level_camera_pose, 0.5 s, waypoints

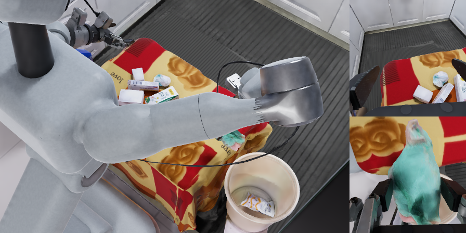R 169 1147 613, -14 99 3, 77 10 63, 64. L -175 1041 958, 61 57 55, 67 -1 -74, 100. Camera 1810, 0 86 51, 100 0 0
R542787403486599503577510563064 L456760489561557555567499426100

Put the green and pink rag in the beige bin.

R574816379495600493568509573053
